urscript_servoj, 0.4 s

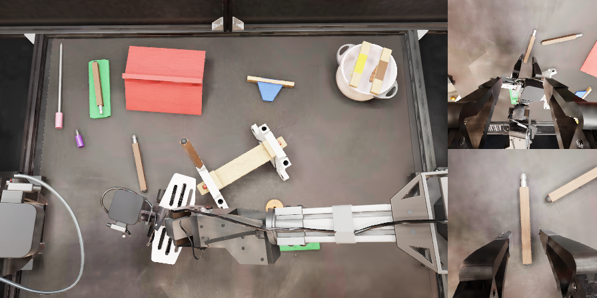R joints 2 38 -12 -15 35 25, 15 138 41, 12 49 -86, 97 -23 0, 31. L joints -5 -36 29 4 82 -4, -2 251 261, 0 -30 -95, 100 0 0, 49. Camera 4 -1 705, 20 1 -98, -1 -100 -1
servoj([0.0296, 0.6672, -0.2153, -0.2638, 0.6084, 0.4324]) # right
rq_move(121) # right
servoj([-0.0839, -0.6344, 0.5120, 0.0717, 1.4232, -0.0693]) # left
rq_move(43) # left

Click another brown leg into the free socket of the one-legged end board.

servoj([0.0233, 0.7222, -0.2473, -0.2614, 0.5965, 0.4246]) # right
rq_move(116) # right
rq_move(38) # left
